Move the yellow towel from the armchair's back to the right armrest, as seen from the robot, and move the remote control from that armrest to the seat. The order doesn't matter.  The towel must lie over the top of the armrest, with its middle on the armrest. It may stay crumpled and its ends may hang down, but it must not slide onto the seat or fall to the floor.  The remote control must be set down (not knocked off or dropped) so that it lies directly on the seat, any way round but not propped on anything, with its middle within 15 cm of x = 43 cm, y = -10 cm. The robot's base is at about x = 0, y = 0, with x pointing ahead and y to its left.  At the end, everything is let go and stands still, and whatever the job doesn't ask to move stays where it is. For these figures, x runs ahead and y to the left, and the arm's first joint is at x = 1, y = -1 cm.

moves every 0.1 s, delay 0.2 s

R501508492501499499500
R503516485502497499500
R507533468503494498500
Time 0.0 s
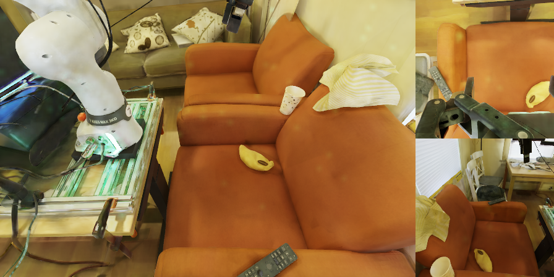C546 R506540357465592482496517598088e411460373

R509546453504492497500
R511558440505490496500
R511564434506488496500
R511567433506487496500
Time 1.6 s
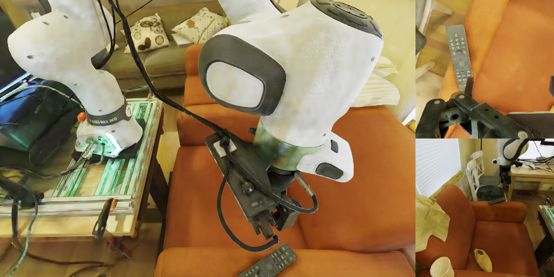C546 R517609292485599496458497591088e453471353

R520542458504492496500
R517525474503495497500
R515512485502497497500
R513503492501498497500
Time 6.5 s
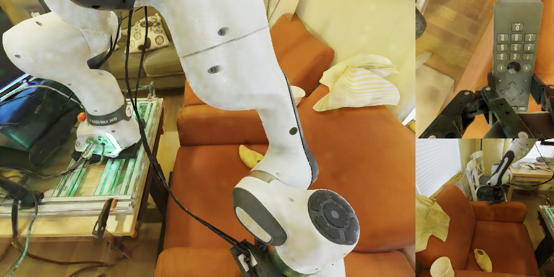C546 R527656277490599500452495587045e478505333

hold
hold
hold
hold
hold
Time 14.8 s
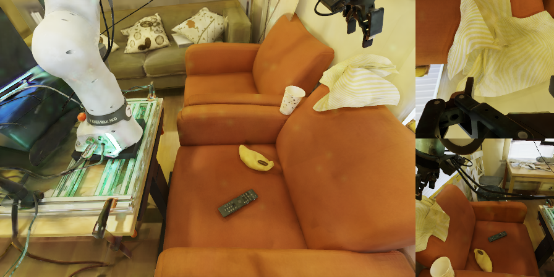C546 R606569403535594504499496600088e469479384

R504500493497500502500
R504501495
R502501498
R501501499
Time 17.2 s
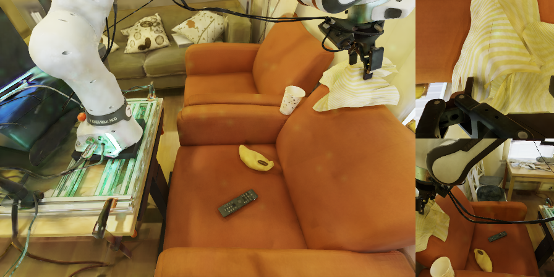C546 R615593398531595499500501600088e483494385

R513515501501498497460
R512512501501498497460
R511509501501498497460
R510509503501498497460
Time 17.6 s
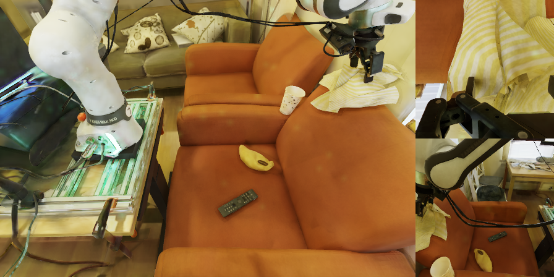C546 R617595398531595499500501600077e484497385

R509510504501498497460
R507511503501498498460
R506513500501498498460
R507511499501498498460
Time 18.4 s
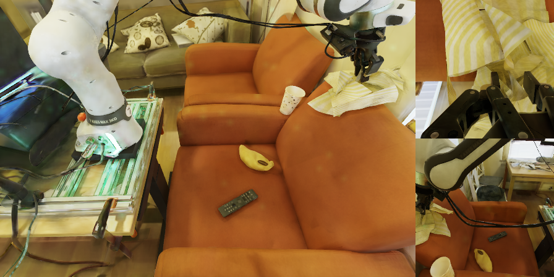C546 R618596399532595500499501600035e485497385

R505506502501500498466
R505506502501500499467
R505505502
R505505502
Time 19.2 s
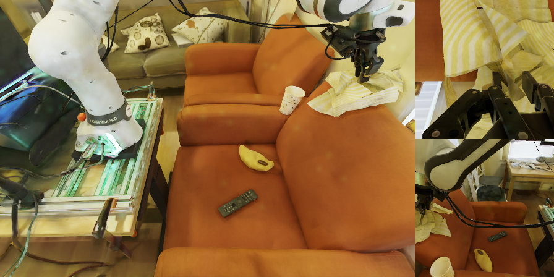C546 R618596398532595500499501600032e485497385

R504505502
R504505502
R504505502
R504505502
R504505502
R504505502
R504505502
R504505502
R504505502
R504505502
R504505502
R501495500
R497484497
R489462492501501501490
R480440486501502503490
R467424472501503505490
R456414461501503506474
R444428446501503507479
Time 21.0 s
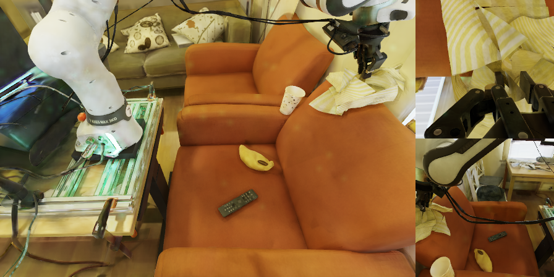C546 R617587396531595500500501600021e482493383

R433447437502503509485
R428476431502503509490
R428496429503502509490
R429509429503502508490
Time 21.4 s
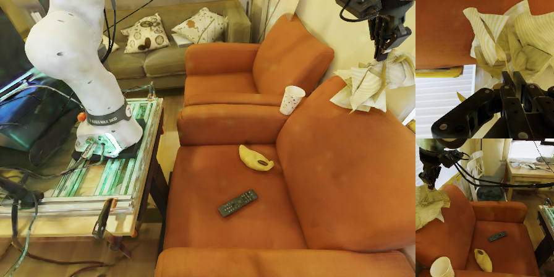C546 R607569377527596498504501600010e473482377

R431514430503502508490
R434514432503502507490
R437511433503502505490
R439510434503502504490
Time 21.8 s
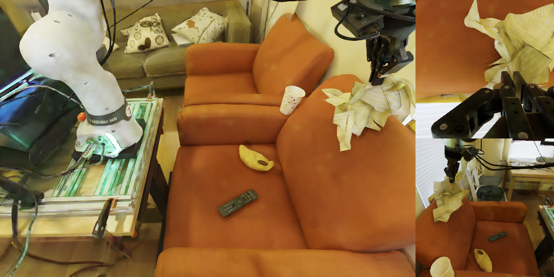C546 R592575352518598497507501600010e466476370

R441509434503502504490
R443509435503502503490
R445509435503502503490
R447511436503502503490
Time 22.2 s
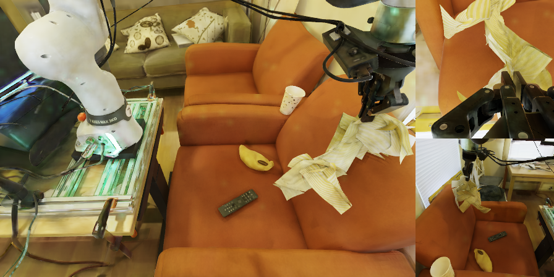C546 R577581328512599498509501600010e463474364

R450514436502502503490
R456522437502503504490
R463532438502503504490
R474545441503503504490
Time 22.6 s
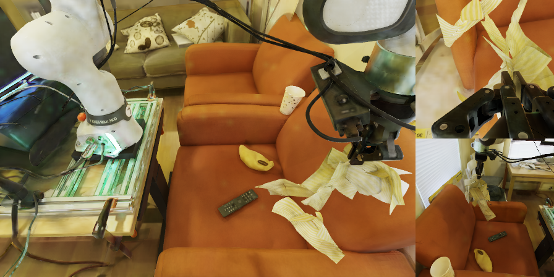C546 R562587305507600498512501599010e462475357

R484555441502502504490
R495561443502502503490
R501565445501502503490
R506564459
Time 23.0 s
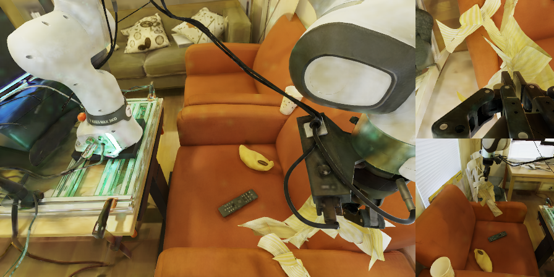C546 R553602286501600500515500599010e467482350

R509562472
R512556486
R512550495
R511539500
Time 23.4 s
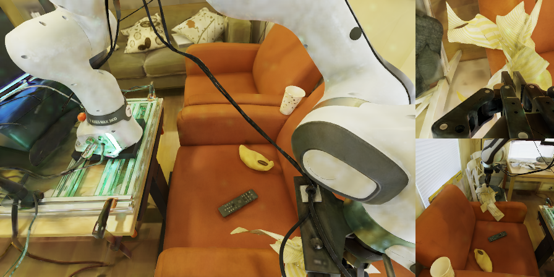C546 R551623275497600500516501599010e476494342

R510529500
R509521499
R508518499
R507524499
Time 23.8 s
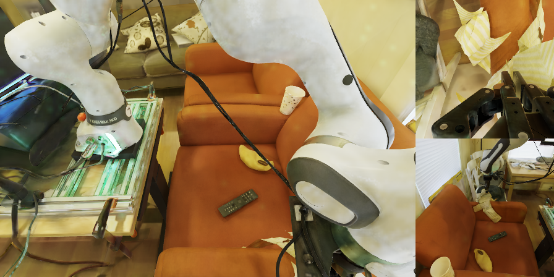C546 R552633275497600500515501599010e480501339

R507530500
R507534500
R507534499
R507525499
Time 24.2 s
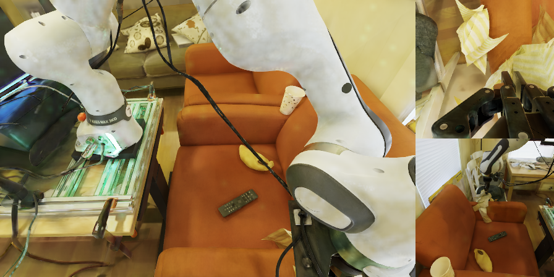C546 R553638275497600500515500599010e481504338

R506520501
R505515503
R506514504
R506513505
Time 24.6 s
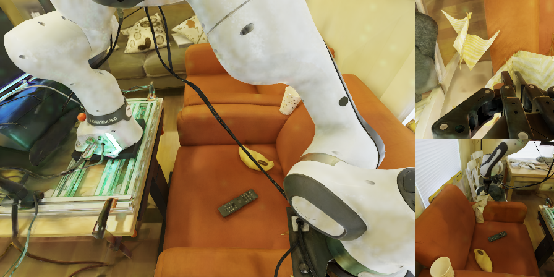C546 R553641274498600500515501599010e482506337

R506513505
R506513505
R505513505
R505513505
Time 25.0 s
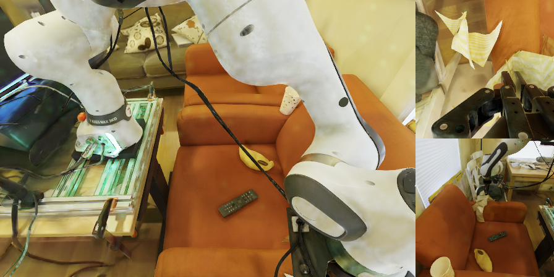C546 R553641274498600500515501599010e482507337

R506513505
R506513505
R505513505
R505513505
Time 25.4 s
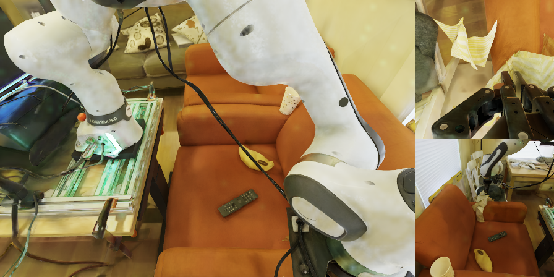C546 R553641274498600500515501599010e482507337

R505513505
R505513505
R505513505
R503507502501502498540
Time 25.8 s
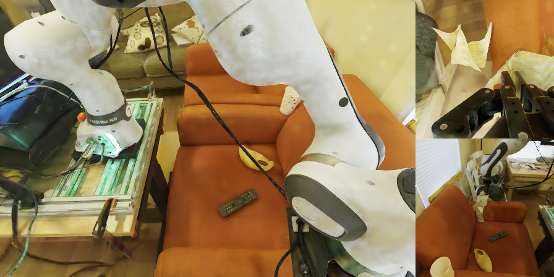C546 R553641274498600500515501599010e482507337

R501500500501502498540
R501500500501502498540
R502498500500501498540
R504485500500501498540
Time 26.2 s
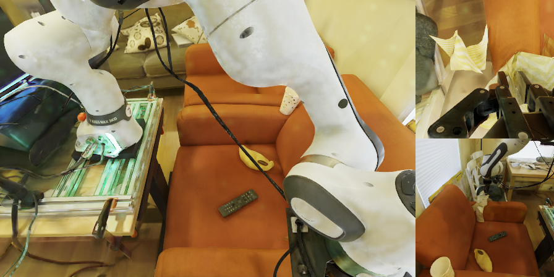C546 R552643274497600500516500599028e482507337

R505473501500501498540
R504450501500501498540
R502428503501501499535
R497409508501501500526
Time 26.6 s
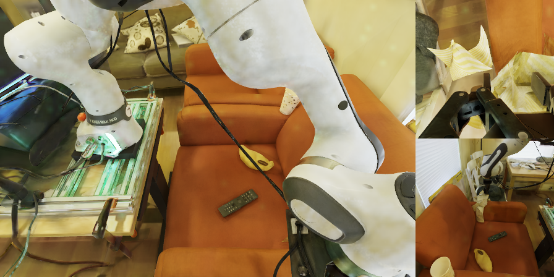C546 R554640273499600499516501599062e481505337

R491397515502501501517
R484400526501501502509
R478407535
R476428538501501503500
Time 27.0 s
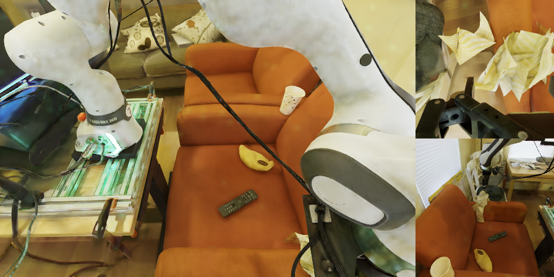C546 R557616272502600500515500599088e476495341

R475445536501501503500
R477467527501502503500
R479481518500502503500
R481490512500502503500
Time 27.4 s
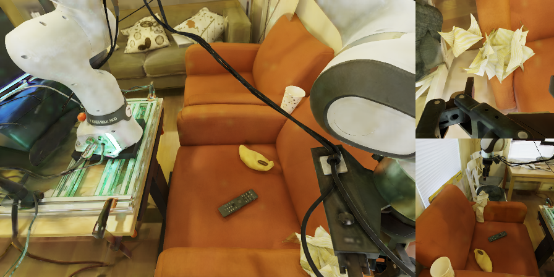C546 R555599280502600500515499599088e469484346

R484492509500502503500
R486491508500502502500
R488490508
R490490507
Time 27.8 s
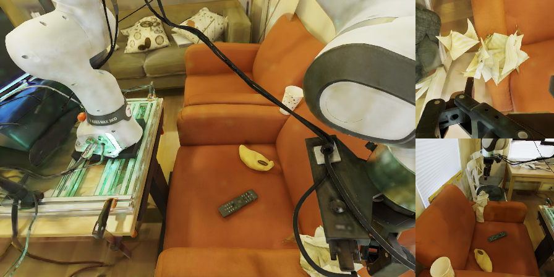C546 R553599281501600501515499599088e467482347

R492491506
R495494504
R497498502
hold
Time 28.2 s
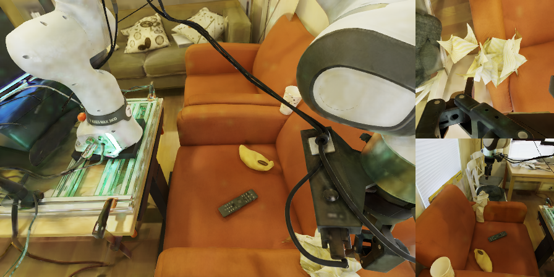C546 R551596283500600500517500599088e465480349

R501503499
R502503498
R503502498
R503502498
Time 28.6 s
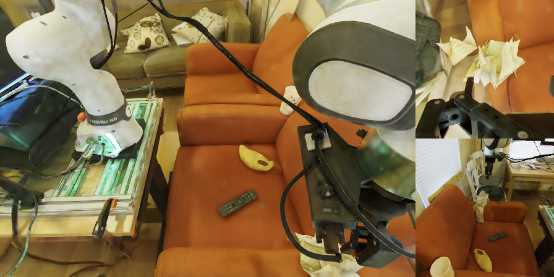C546 R550596283499600501517499599088e464479349

R503502498
R503502498
R503502498
R503502498
R503502498
R503501498
R503501498
R503500498
R502500499
hold
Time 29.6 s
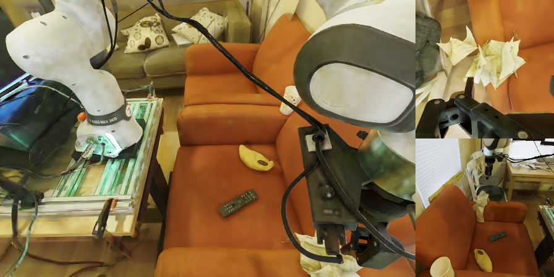C546 R550596283499600501517500599088e465479349

hold
hold
hold
hold
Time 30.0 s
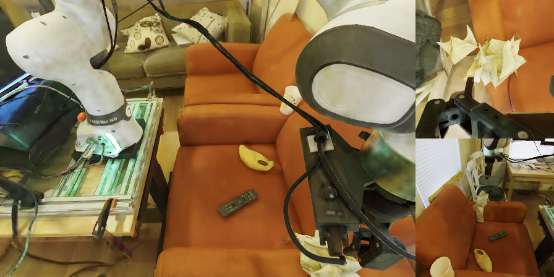C546 R551596283499600500517500599088e465480349

done
